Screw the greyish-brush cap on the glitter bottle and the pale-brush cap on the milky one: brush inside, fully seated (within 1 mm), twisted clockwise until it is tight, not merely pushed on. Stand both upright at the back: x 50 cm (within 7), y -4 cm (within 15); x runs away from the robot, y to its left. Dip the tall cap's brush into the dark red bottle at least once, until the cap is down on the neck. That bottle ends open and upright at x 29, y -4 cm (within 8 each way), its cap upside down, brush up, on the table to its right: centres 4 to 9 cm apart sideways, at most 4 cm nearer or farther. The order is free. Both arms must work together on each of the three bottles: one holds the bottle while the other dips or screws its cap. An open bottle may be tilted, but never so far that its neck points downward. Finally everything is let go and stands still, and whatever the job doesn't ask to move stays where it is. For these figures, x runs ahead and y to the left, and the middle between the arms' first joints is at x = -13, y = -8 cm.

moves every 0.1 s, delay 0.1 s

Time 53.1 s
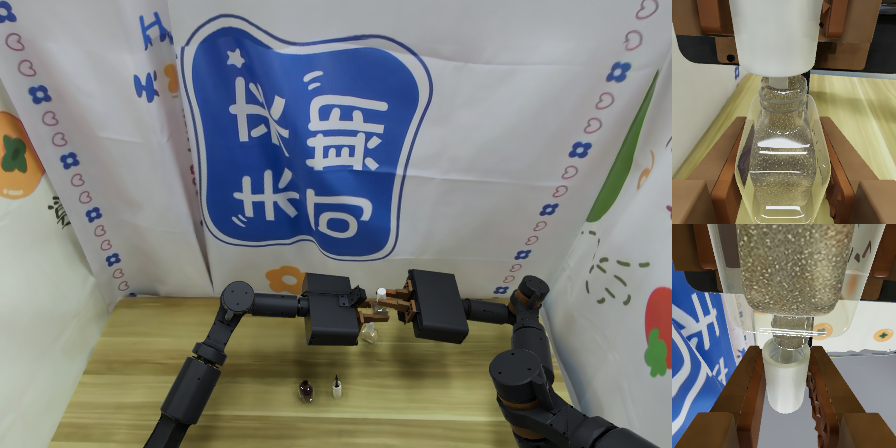C542 R515672387403474499501501400015e563658321 L519683387596527510511500401023e428682307

R500504500
R500502500500500500514
R500500500500500500514
R500500500500500496507
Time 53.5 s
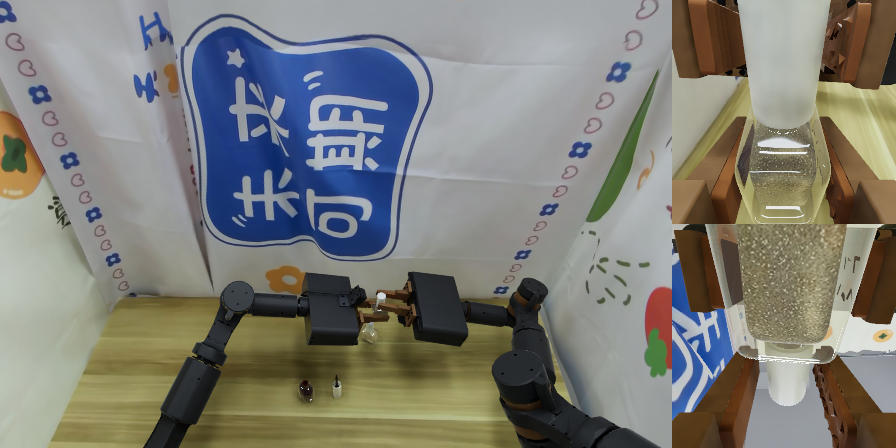C542 R515673387403474499501501400026e564658321 L519683387596526511511500401023e428682307

R500501500500500492500
R499500500500499485500
R499500500501498478500
R499498500502498475500
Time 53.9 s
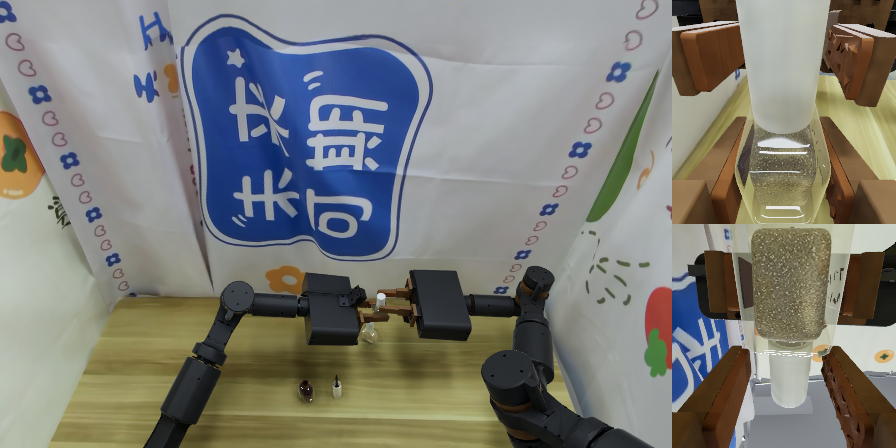C542 R515675387400497498502500400030e558654320 L519683387596526511511500401023e428682307

R499498500501498473500
R498498500502498472500
R499498500503498472500
R499498500502498472500
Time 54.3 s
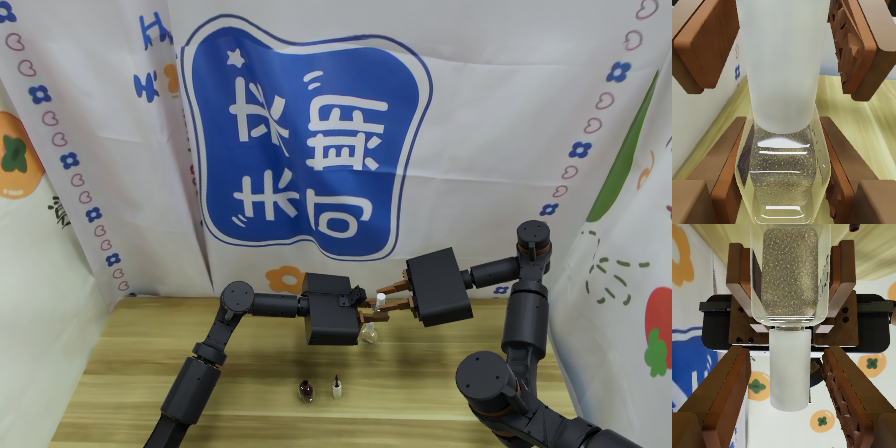C542 R516675387406535496504500400030e551648320 L519683387596526511511500401023e428682307

R499498500502498472500
R500498500503498472500
R500498499503498472500
R500498499503497472500
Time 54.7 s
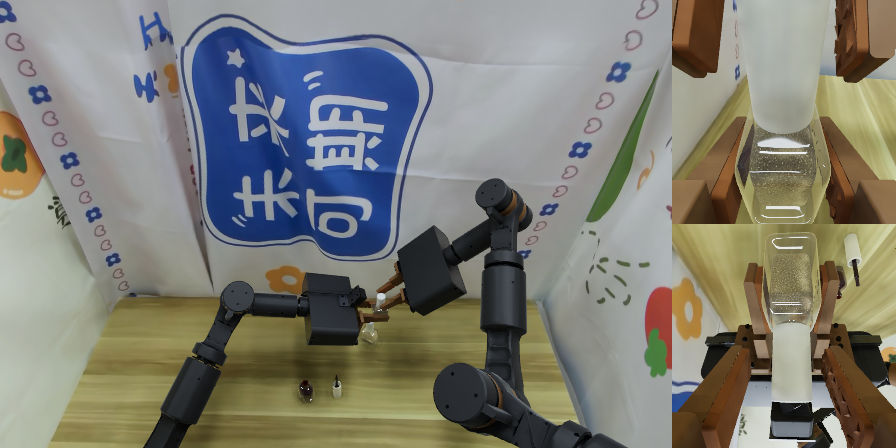C542 R516675387430572496507500400030e545641318 L519683387596526511511500401023e428682307

R499498500503497472500
R500498500503498472500
R500498500503497472500
R501498500503497474500
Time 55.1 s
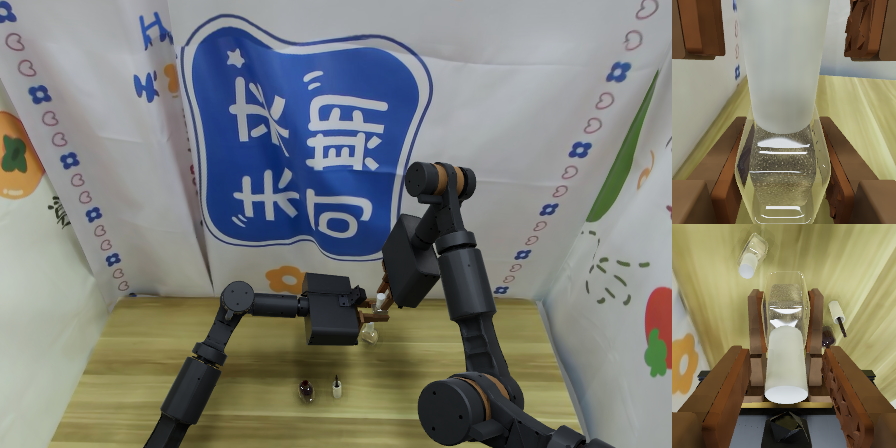C542 R517674387468595496510500401030e541634317 L519683387596526511511500401023e428682307

R501498500504498476500
R500499500503499484500
R500499499501499490500
R501500500500500495500
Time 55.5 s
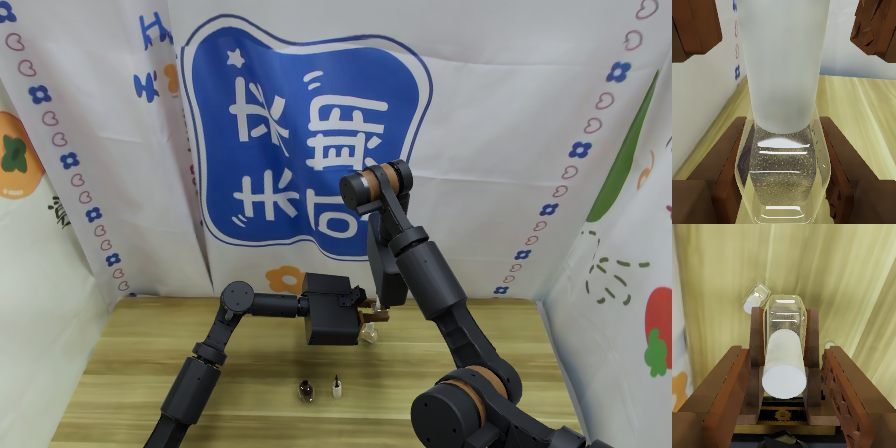C542 R517674387497600500513500401030e539628317 L519683387596526511511500401023e428682307

hold
hold
hold
hold
R499501500500500500491
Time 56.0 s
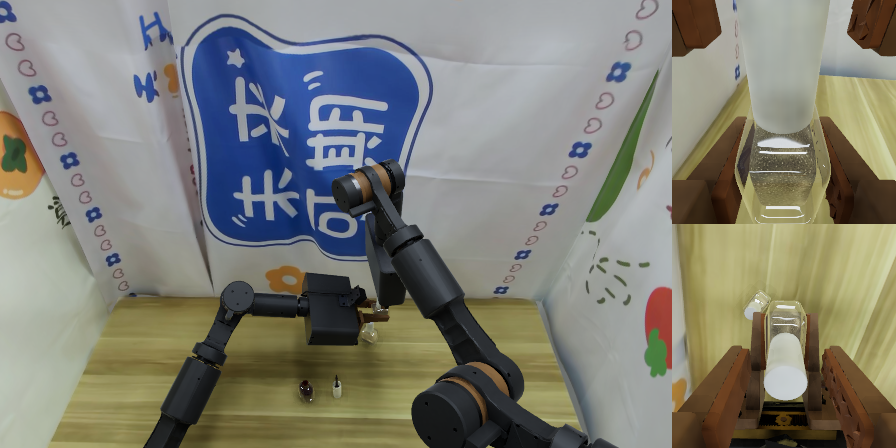C542 R517674387500600500513500401030e539627317 L519683387596526511511500401023e428682307

R499502500500500500491
R500502500500500500475
R500501500500500500478
R500500499500500500486
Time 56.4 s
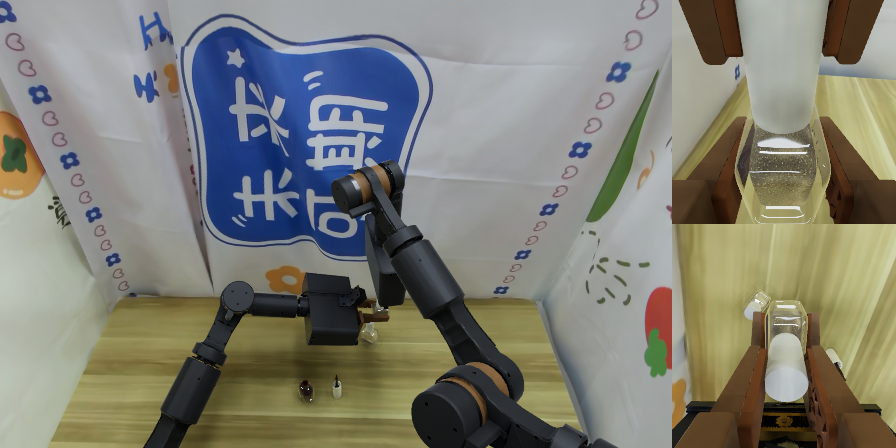C542 R517674387500600500513500401015e539627317 L519683387596527511511500401023e428682307

R500500500500500500486
R499500500500499500486
R499504500500514500490
R500508500500530500490
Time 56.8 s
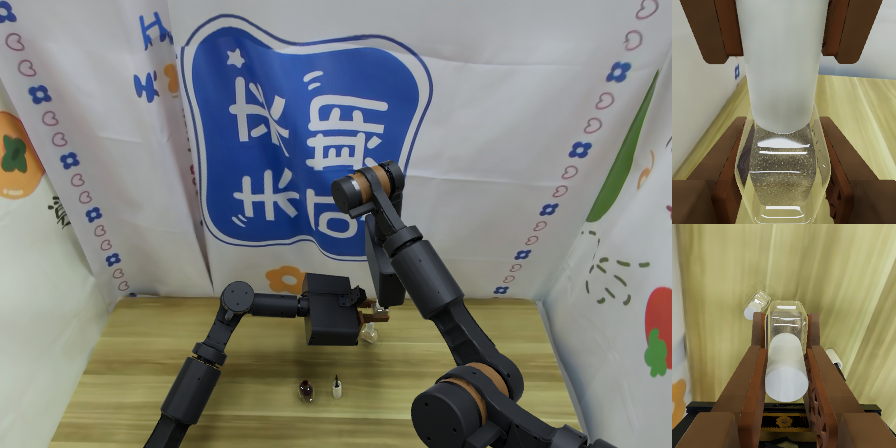C542 R517674387500600500508500400015e539627317 L519683387596527511511500401023e428682307

R500505499500541500490
R500502499500550500490
R500500500500551500490
R500500500500550500490 L501498500
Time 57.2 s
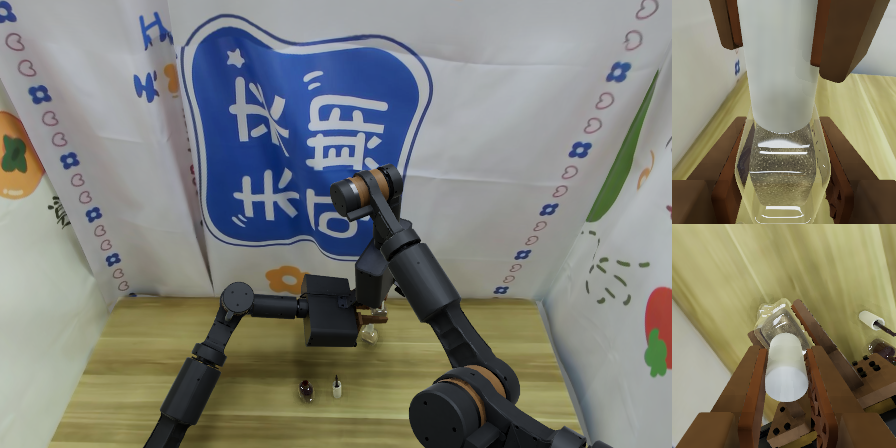C542 R516676387500600500443500418015e537627316 L519685387596527511511499401023e427682307

R500500500500500500490 L501497500
R500500500500500500490
R501500500500517500490
R500500499500504500490
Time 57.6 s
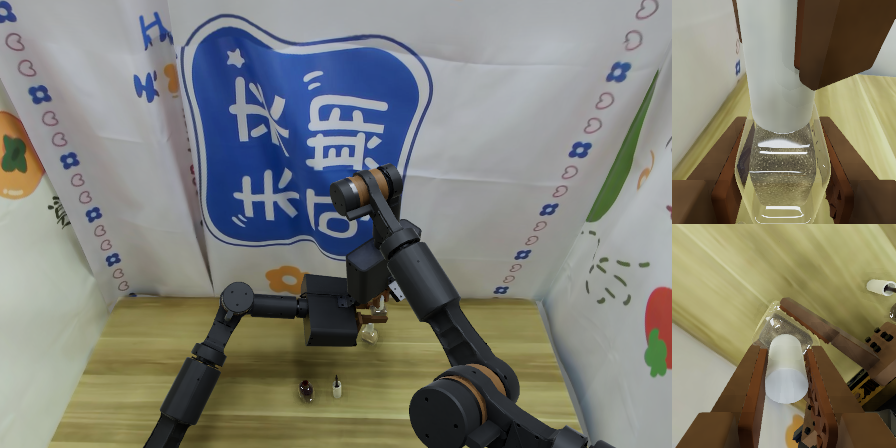C542 R516676387500600500423500436015e537626316 L518684387596527511511499401023e427682307

R499499499
hold
hold
hold
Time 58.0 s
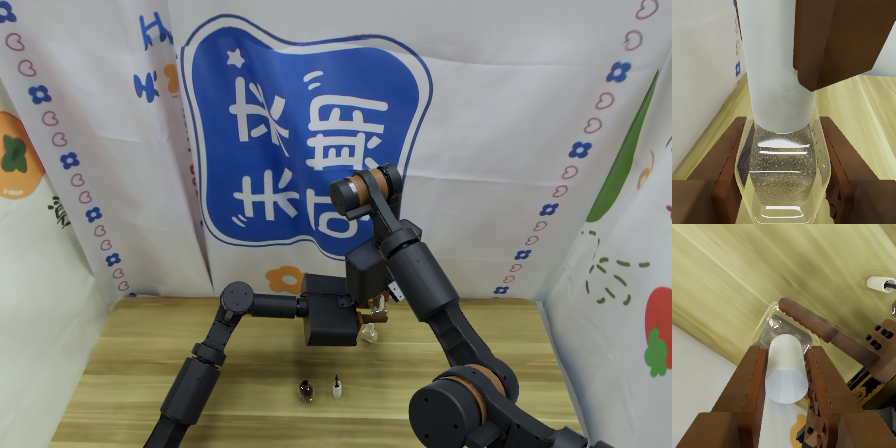C542 R516675387500600500422500438015e537625315 L519684387596527511511500401023e427682307

hold
R500499500500500500518 L500500500
R500499500500500500518 L499500500
R500499500500500500513 L498500500
L497502500
R500492500 L497509500
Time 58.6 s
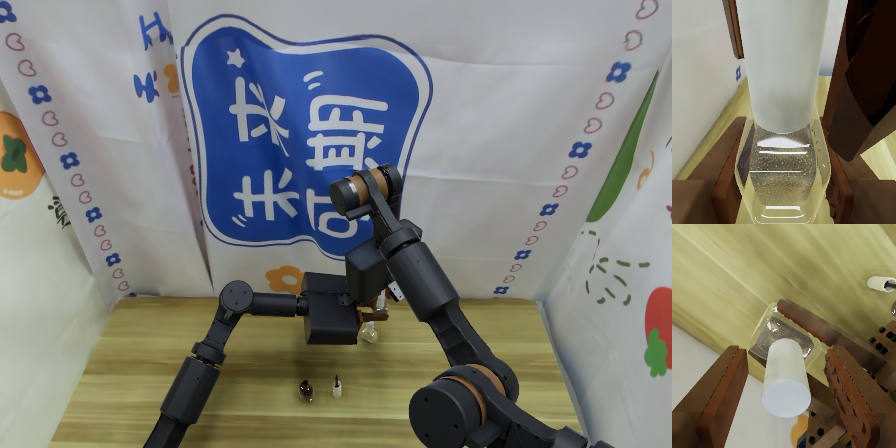C542 R516675387500600500422500438032e537625315 L519682387596526511511500401023e427682307

R500486499 L497516500
R500474500 L484524505500494501490
R500464501 L471530511500489501490
R501471501 L464531513500487500490
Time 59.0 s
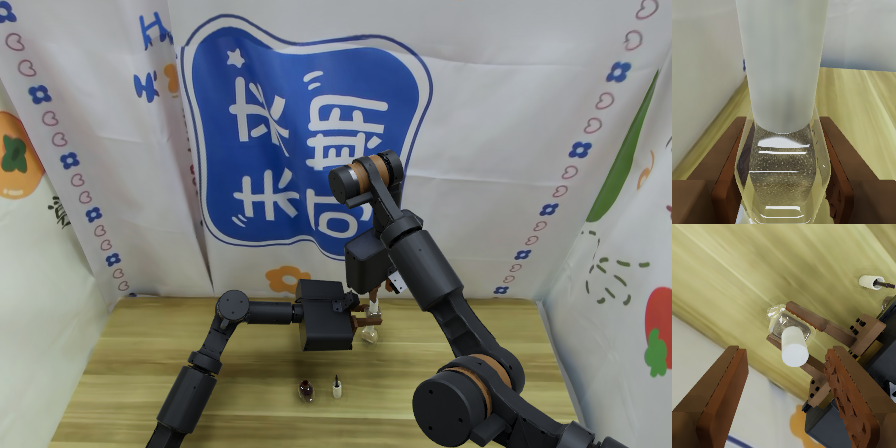C542 R516667387500600500422500438032e538620316 L514689389595526516517501401023e426686304

R501480501 L461529515500485500490
R500490500 L461529515499484500490
R501497500 L461529515499485500490
L464529516499486500490
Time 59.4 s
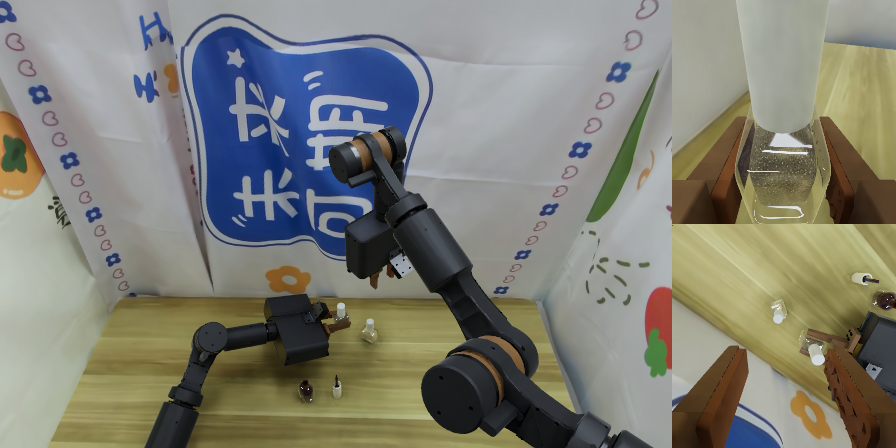C542 R516660387500600501421501438032e540614317 L498701396589526538539501408023e422695294

L466530516499486500490
L478526509499491500490
L490523504500496501490
L496516502
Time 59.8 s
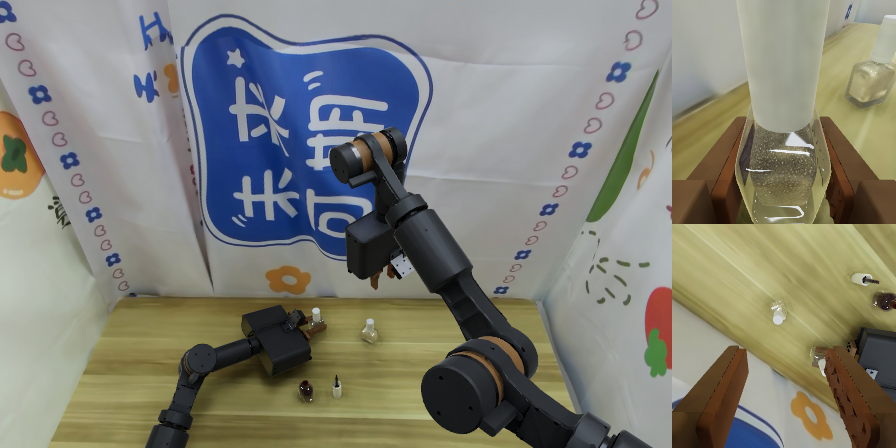C542 R516660387500600500421500438032e540614317 L486712402581526552554500416023e420699288

L498511499
L499507499
L499506500
L500503500500500500520
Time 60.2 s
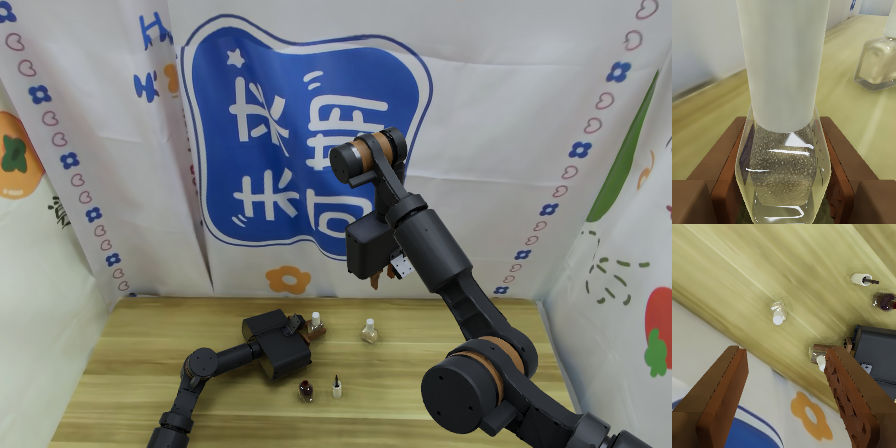C542 R516660387500600500421500438032e540614317 L486715403581526553555501416023e420699287

L500502500500500500520
L499502500499500500515
hold
hold
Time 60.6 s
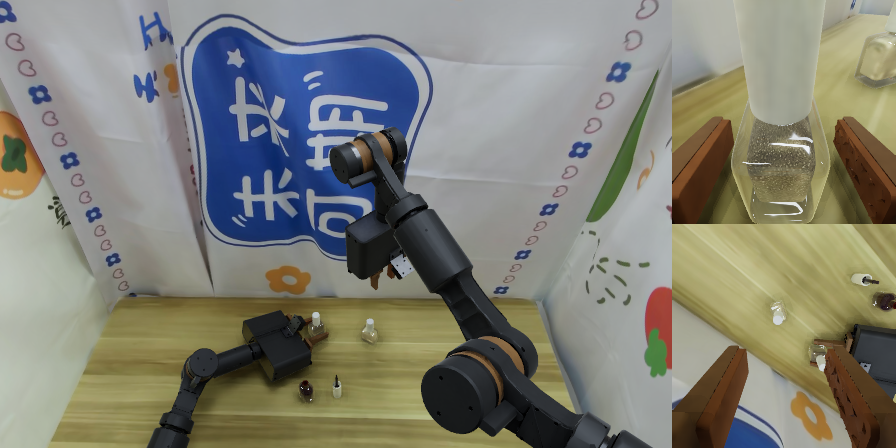C542 R516660387500600500421500438032e540614317 L486716403581526553555500416042e419699287

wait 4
L494496495
L487492491
L482483488
L478474485
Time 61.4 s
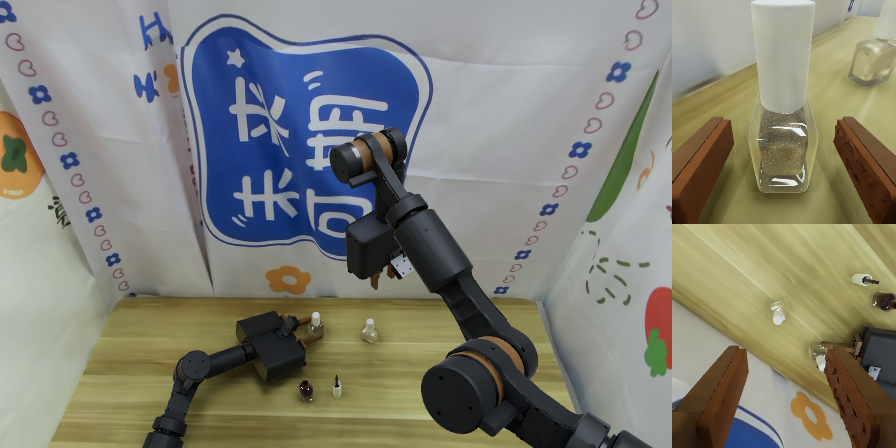C542 R516660387500600500421500438032e540614317 L482713400581526553555500416042e418701285

L483476489
L490482494
L496490497
L499498500
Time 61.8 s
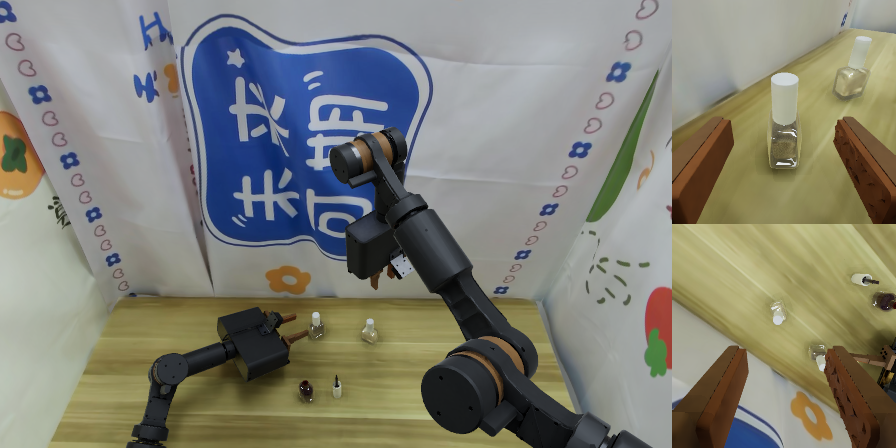C542 R516660387500600500421500438032e540614317 L475704396581526553555500416042e417702282

hold
hold
hold
hold
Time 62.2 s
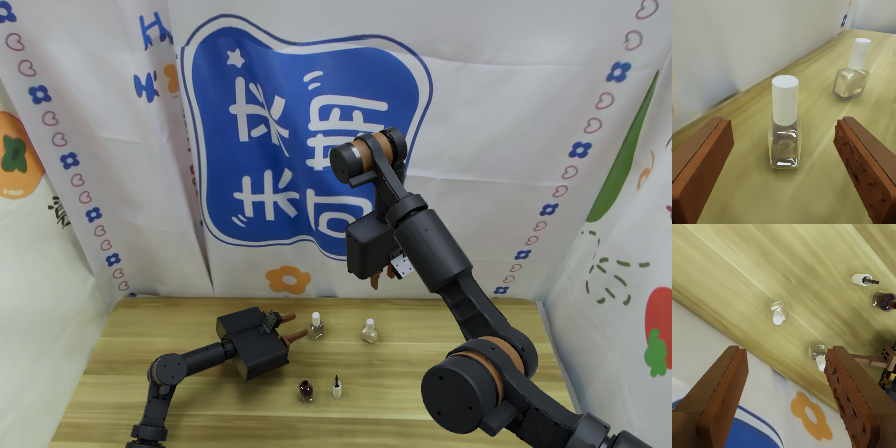C542 R516660387500600500421500438032e540614317 L475704396581526553555500416042e417702282

hold
hold
hold
hold
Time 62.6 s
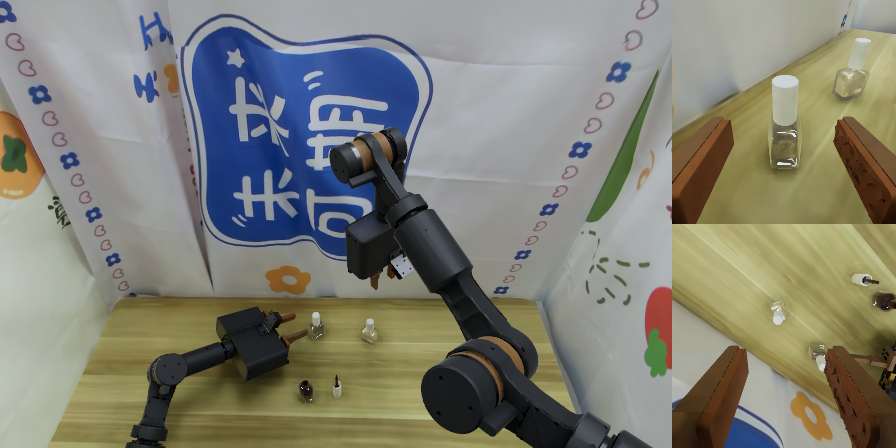C542 R516660387500600500421500438032e540614317 L475704396581526553555500416042e417702282

hold
hold
hold
hold
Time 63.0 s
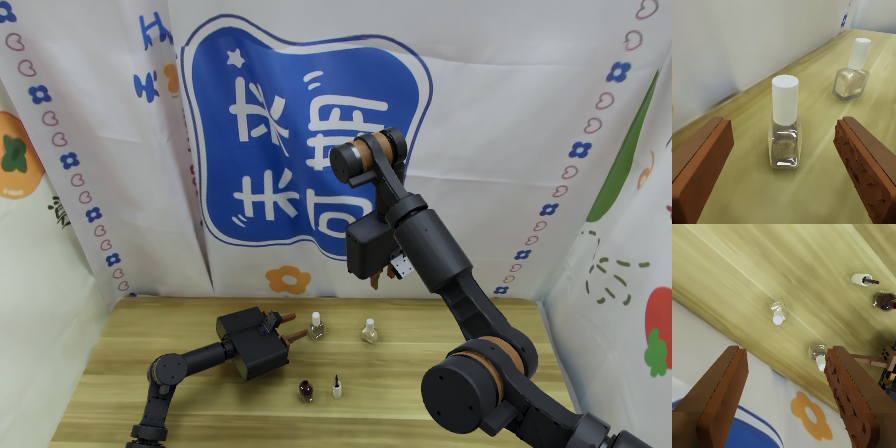C542 R516660387500600500421500438032e540614317 L475704396581526553555500416042e417702282

hold
hold
hold
hold
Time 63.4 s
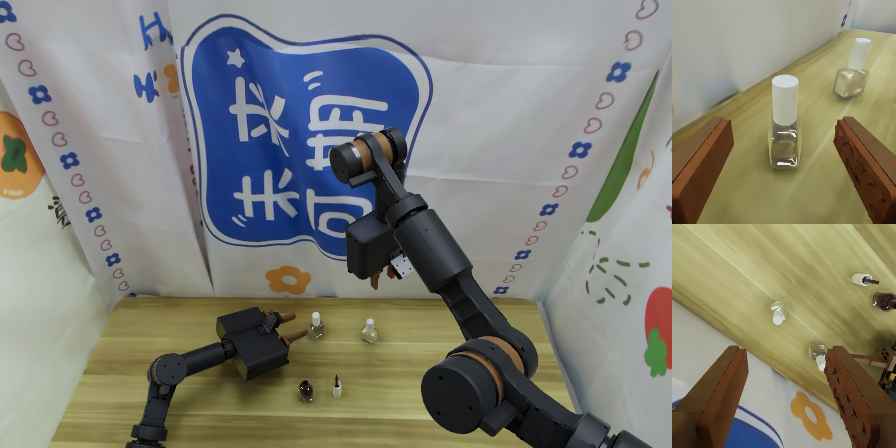C542 R516660387500600500421500438032e540614317 L475704396581526553555500416042e417702282

done
